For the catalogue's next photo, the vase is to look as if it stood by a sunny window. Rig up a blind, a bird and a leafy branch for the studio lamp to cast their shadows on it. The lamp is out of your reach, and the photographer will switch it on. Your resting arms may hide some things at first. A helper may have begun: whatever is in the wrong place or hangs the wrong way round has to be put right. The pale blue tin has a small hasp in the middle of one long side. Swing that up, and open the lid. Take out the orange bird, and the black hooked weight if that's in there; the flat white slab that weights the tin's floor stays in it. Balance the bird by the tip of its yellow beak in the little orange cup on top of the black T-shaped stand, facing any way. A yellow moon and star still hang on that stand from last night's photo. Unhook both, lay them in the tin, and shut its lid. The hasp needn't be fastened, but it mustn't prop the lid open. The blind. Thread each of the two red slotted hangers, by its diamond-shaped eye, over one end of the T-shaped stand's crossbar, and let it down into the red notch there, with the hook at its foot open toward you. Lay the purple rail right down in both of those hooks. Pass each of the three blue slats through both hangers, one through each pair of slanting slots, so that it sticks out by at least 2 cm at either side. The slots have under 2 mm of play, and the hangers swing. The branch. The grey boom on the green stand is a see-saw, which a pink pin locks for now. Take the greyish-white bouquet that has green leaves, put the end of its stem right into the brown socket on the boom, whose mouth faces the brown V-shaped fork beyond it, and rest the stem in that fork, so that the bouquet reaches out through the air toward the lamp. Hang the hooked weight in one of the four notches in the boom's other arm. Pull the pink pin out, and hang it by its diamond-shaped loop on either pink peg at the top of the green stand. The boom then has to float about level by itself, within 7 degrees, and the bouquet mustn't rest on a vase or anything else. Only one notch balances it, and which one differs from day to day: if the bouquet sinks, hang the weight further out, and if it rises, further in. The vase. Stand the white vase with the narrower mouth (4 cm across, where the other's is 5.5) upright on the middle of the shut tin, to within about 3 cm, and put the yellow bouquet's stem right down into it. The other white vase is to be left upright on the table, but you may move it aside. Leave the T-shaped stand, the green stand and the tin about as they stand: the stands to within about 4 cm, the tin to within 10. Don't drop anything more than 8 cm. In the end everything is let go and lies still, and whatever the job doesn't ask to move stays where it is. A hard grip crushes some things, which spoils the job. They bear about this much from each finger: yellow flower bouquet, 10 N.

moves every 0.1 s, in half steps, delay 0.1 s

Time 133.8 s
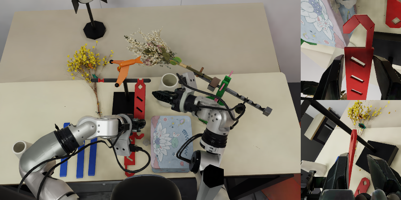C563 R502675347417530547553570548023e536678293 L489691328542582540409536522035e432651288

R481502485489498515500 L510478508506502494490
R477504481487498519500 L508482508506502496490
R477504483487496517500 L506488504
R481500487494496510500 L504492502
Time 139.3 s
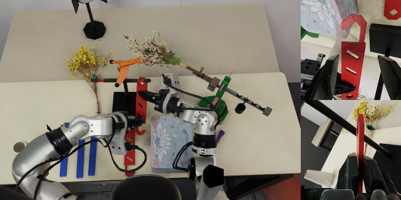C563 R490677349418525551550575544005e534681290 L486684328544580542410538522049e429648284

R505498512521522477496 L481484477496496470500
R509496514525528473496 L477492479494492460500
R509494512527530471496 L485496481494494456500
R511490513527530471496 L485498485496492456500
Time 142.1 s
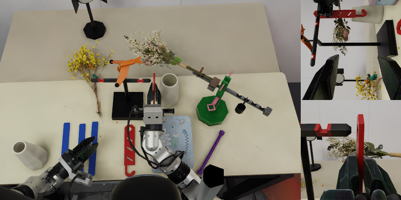C563 R501663348501476597600501499005e530691276 L458687313571499570500600501049e417649257

R500498496 L500504496
R500498496
hold
hold
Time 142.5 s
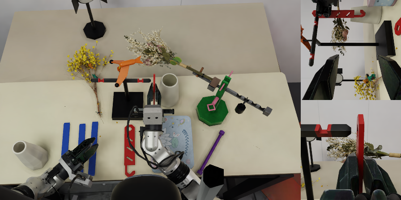C563 R501663348501475597600500499005e530691276 L458687312571500570500600500049e417649257

hold
hold
Re523490519
Re542478538
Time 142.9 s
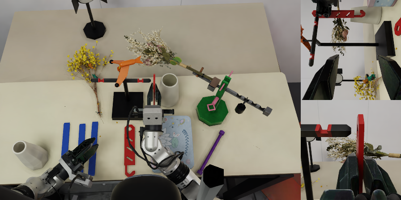C563 R502663348502474597600500497005e531691276 L458687312571500570500600500049e417649257

R496502502e552466551
R494504500e546460550
R502506502e545452552
R508506502
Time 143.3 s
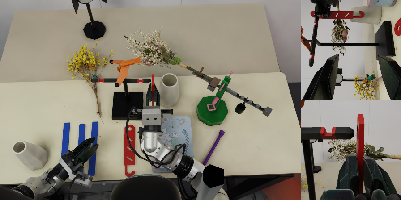C563 R500662347500473596600500500005e537687283 L458687312571500570500600500049e417649257

R512506505
R516502505500506498496
R514496505
R510496504
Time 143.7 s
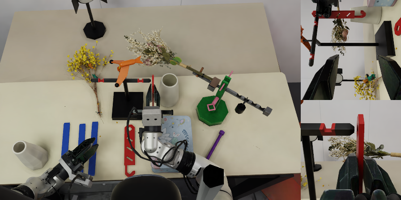C563 R501663347501474597600500499005e540684286 L458687312571500570500600500049e417649257

R504498502
hold
hold
hold
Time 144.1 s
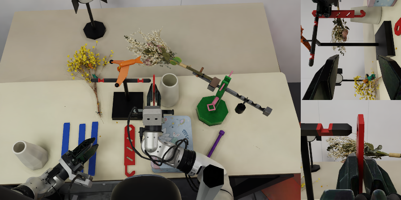C563 R501663348502474597600500498005e540683287 L458687312571500570500600500049e417649257

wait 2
R490498499
R478498501
R470500500
R472502501
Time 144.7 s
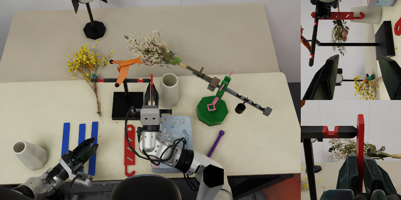C563 R499663348501474596600500499005e539682288 L458687312571500570500600500049e417649257

R478500501
R488498499
R488498499
R486498499
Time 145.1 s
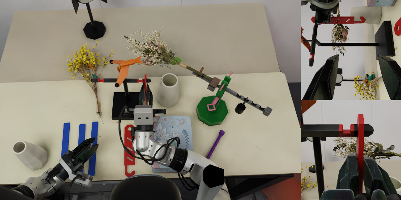C563 R495663348501475597600500499005e535682289 L458687312571500570500600500049e417649257

R484498499
R484498499
R486498499
R490498499
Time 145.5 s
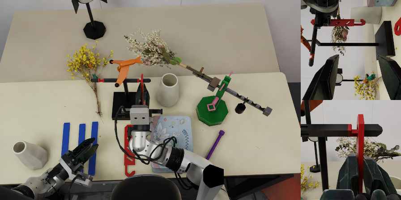C563 R493663348502474597600500498005e533682289 L458687312571500570500600500049e417649257

R496498498
R498496498
R498496498
R498496498
R498496498
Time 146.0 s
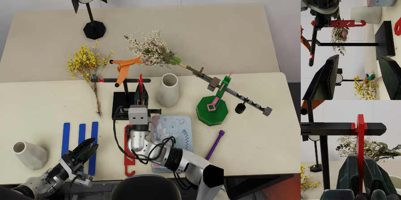C563 R492663348502475597600500498005e532682289 L458687312571500570500600500049e417649257

R498498498
hold
hold
hold
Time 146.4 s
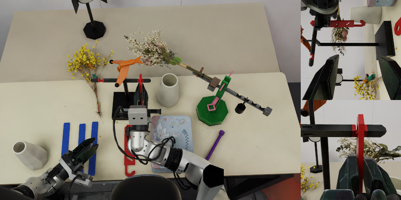C563 R492663348502474596600499498005e532682289 L458687312571500570500600500049e417649257

hold
R500506500
R500512500
R502512500
R502510500
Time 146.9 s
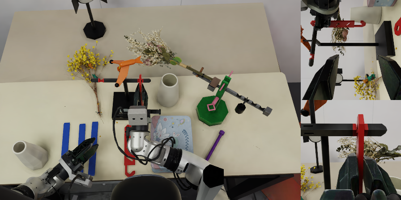C563 R492663348502473596600500498005e532682289 L458687312571500570500600500049e417649257

R502506500
R502506500
R502506500
R502506500498500500514
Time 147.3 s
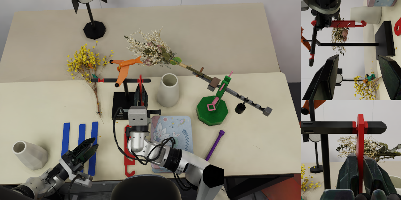C563 R492664348502473596600500498005e532682289 L458687312571500570500600500049e417649257

R502504500498500502513
R500502500500500500509
hold
hold
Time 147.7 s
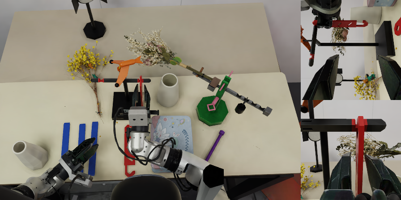C563 R492664348502473596600500498017e532683288 L458687312571500570500600500049e417649257

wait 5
R497508472500496498500
R495518442500492496500
R493512446500494496500
R484506459503484488500
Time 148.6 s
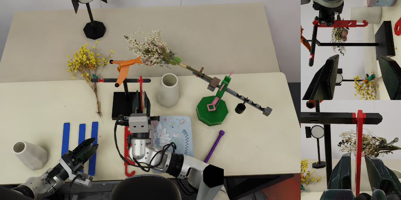C563 R492667343499474597600498501017e534684286 L458687312571500570500600500049e417649257

R478506469501474478500
R474514469502466470500
R470516468500464470500
R469520470497464472533
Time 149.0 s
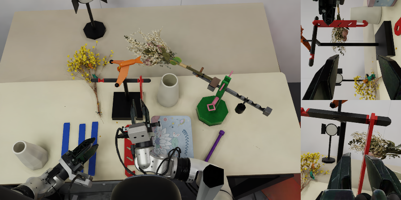C563 R488668337481473594598484515017e540684286 L458687312571500570500600500049e417649257

R471520471495464472533
R471520473496464470518
R473518475496464470500
R475520475496464470500
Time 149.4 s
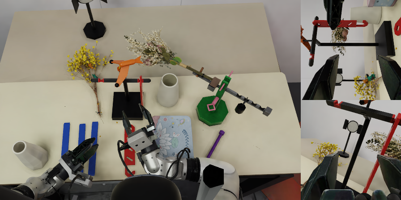C563 R484672332456480588587466535049e547681287 L458687312571500570500600500049e417649257

R475520475496466470500
R477520477496466470500
R479522477496468470500
R483522477494468470500
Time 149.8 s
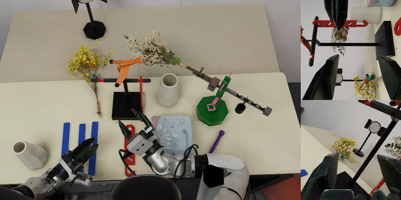C563 R480675328436492576569451553049e552675289 L458687312571500570500600500049e417649257

R485522477494468468500
R487522477496468468500
R489522477496468468500
R491522478496470468500
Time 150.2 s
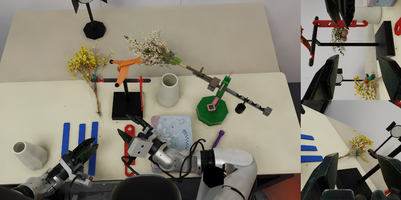C563 R477679324422508562546440566049e556669291 L458687312571500570500600500049e417649257

R491522478496470468500
R493522478496470468500
R497524480498472466500
R499524480498472466500
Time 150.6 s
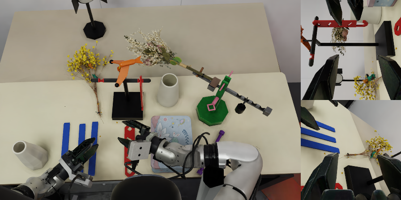C563 R475683320414525545519434573049e557662293 L458687312571500570500600500049e417649257

R499524482500472466500
R503524486500474466500
R505522488502474466500
R507522488504474466500
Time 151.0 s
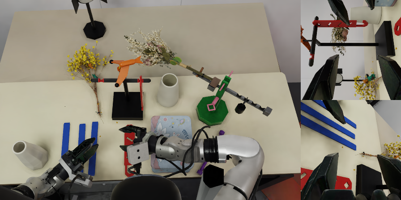C563 R474688315415544528490434574049e556657295 L458687312571500570500600500049e417649257

R506522490504474466500
R506522490506472466500
R506520490506472466500
R506520492506474466500
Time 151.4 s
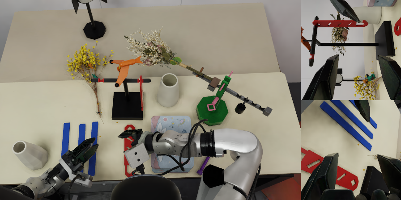C563 R475692311422562513462437568049e554652297 L458687312571500570500600500049e417649257

R506518494506474466500
R508518494508474466500
R510516497508474468500
R510516499508474468500
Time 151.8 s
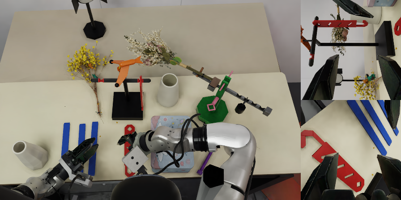C563 R476697307436577502437446556049e549648300 L458687312571500570500600500049e417649257

R508514498508474468500
R508514500510476468500
R508512500510476468500
R508510502510476468500
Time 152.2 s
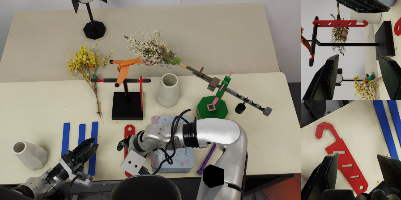C563 R477700305453588495418459540049e542646302 L458687312571500570500600500049e417649257

R508508502510474468500
R508508504512476469500
R508506506512476469500
R508506506512476469500
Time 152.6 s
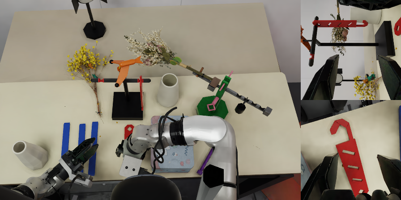C563 R479703303474596493405476521049e534643303 L458687312571500570500600500049e417649257

R508504508512476469500
R506502508514476469500
R505500510513476471500
R503496512509486482500
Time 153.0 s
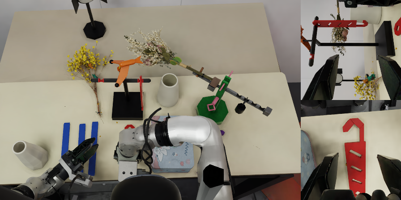C563 R480705301496600497400496501049e526642303 L458687312571500570500600500049e417649257

R501494514504498494500
R497492512
R496492510
R496492510
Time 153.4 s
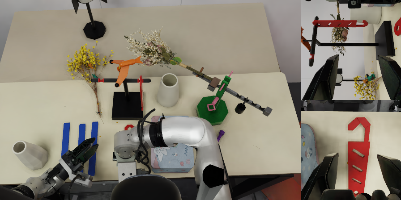C563 R481706302502600499400502495049e523641302 L458687312571500570500600500049e417649257

R496492510
R496494508
R496496506
R496496502
R496496500
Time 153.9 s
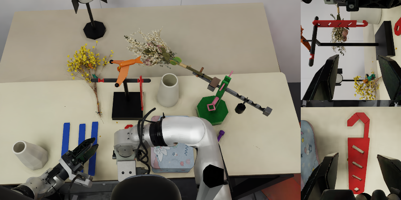C563 R480705303501600500400501497049e523641302 L458687312571500570500600500049e417649257

hold
hold
hold
hold
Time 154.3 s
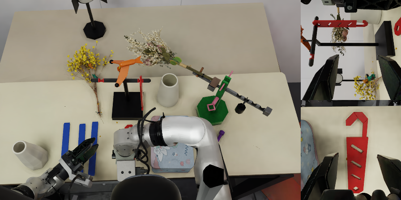C563 R480705303501600500400501497049e523641302 L458687312571500570500600500049e417649257

R500518500
R500532500
R502540502
R504536504
R504528504
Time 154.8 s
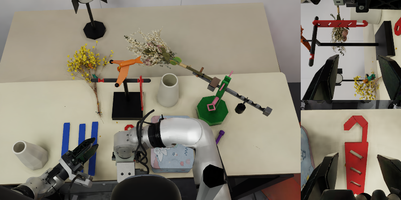C563 R480709302500600499400500498049e522643302 L458687312571500570500600500049e417649257

R506524502
R504524502
R504524502
R504522502
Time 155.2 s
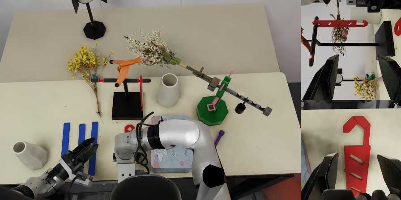C563 R480712303500600499400500498049e522646302 L458687312571500570500600500049e417649257

R504522500
R504516500
R504510500
R504508500
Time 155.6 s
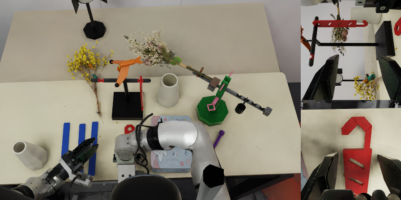C563 R480715303500600499400500498049e521647302 L458687312571500570500600500049e417649257

R504508500
R504506500502498498460
R504506500502498498460
R504506498500498498466
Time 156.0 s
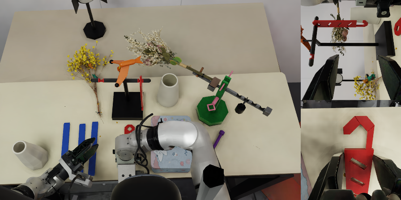C563 R480715303500600500400500498036e521647302 L458687312571500570500600500049e417649257

R504504498500498498466
R504504498500500498466
R504504498
R504504498
R502504500
R504504500
R502504498
R502504498
R502504498
R502504498
R502504498
R502504498
R504504498
R502504498
R502504498
R502476498
R502448498
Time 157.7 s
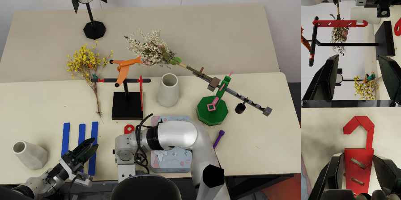C563 R480715303501600500400501497036e521646302 L458687312571500570500600500049e417649257

R502420500500504502490
R500412496498510504490
R500434494498510504490
R506444494498520504490
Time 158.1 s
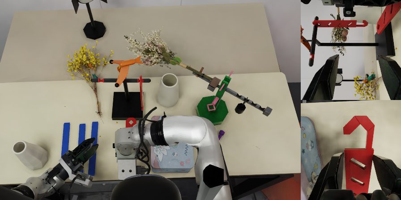C563 R481703305501600502400501501036e524639302 L458687312571500570500600500049e417649257

R514446501498534504490
R522446505496542504490
R524454503492544502490
R526462505492544504490
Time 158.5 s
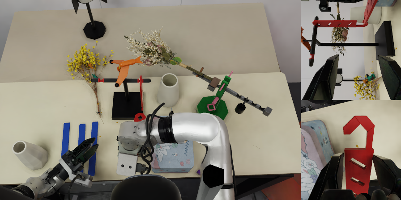C563 R485695306500600501402500520036e529634301 L458687312571500570500600500049e417649257

R526464509492544506490
R525468513492542508490
R523470515492542508490
R521472517492542510490
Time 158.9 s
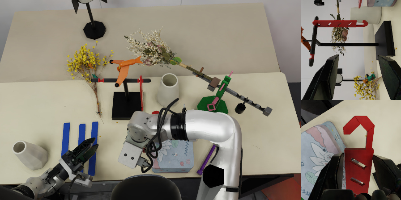C563 R491690308498600497411499546036e536631300 L458687312571500570500600500049e417649257

R521474517492542510490
R519476519491542512490
R519478521489542513490
R519478523491542516490
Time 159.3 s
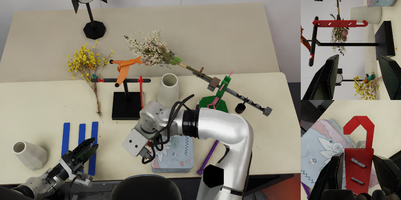C563 R496686312492600494426499567036e542630299 L458687312571500570500600500049e417649257

R519476525493542516490
R517474525493542516490
R515474527493542518490
R515474529493542518490
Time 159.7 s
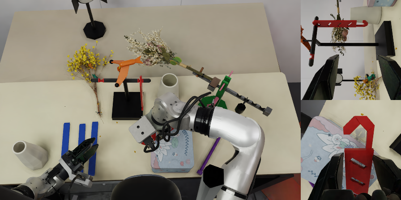C563 R500683317483598493446497584036e547630297 L458687312571500570500600500049e417649257

R517474529493542518490
R515476527493538518490 L530498505506506506500
R511476525495534516490 L560494511509512512500
R507478520495530514490 L573490514513516517500
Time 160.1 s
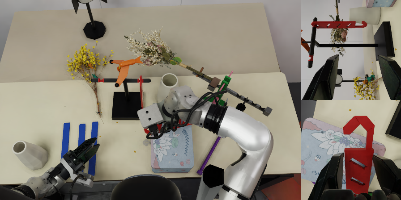C563 R504680322473596495468496595036e552630295 L460688313572501569498600501049e417650258

R507478520497528514490 L577488514515516519473
R509478522497528516490 L579490514517514521473
R509478522497528516490 L579488514517514519486
R509476524497528516490 L579486514519512519500
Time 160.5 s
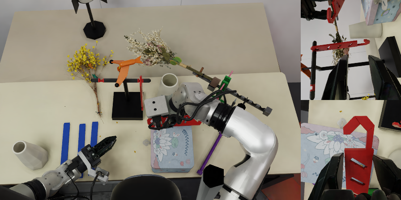C563 R507678326467594498485497599036e554631294 L474687315578505562487599508023e418654261

R509476524497528516490 L581484514519510519500
R509476524497528516490 L579482514519506519500
R509476524497528516490 L579482516519502519500
R511474527497528516490 L579480518519500519500
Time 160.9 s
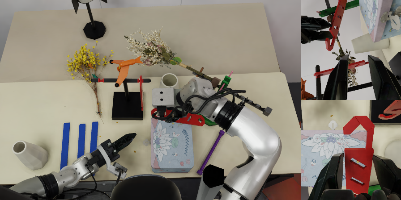C563 R509676330460592502502498600036e556631293 L488686317581509558477596518023e420660266

R511474527497528516490 L577480518519500519500
R511474527499528516490 L575482516515496519500
R509474526499528518490 L577482516513492517500
R509474526499526518490 L575480518513488515500e562550549
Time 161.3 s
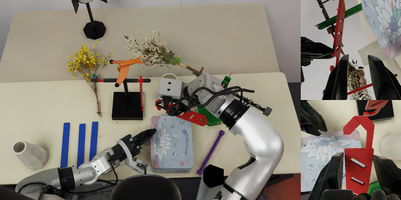C563 R512673334455589508519501598036e557631293 L503684320579514559466591525023e427668275

R509472528499526518490 L571478520513482515500e572548548
R509472526499526518490 L561478525511478513500
R509474522499524516490 L549474524511478511500
R505476518499518514490 L539482518508482508500
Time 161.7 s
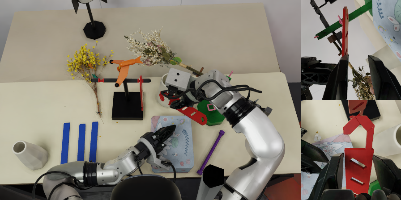C563 R515671339450585515534504594036e557632292 L516683323572518567456586525023e439677283

R501482512501510510490 L533482516508484506500
R498486506502504508490 L527482513506486504500
R494488502 L524482509506486504500
R494488502 L520482507506490502500
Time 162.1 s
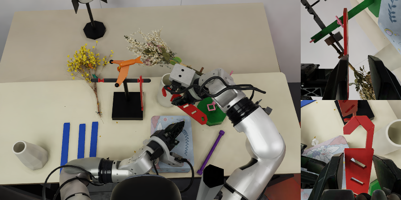C563 R516670340448584518539505592036e558632292 L522682326564521574448583521023e448679287

R494488502 L520482505506492500500
R494488500 L518482505506492500500
R496492500 L520480505506492500500
R496494500 L520480505506492500500
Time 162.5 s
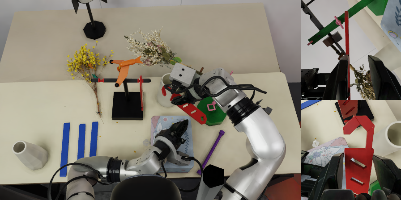C563 R516669340447583518540505592036e558632292 L524682327559523578445582518023e454680289

R498496500 L514480503506496498500
L508482500506498498500
L506482500506500496500
L506482498506502496500
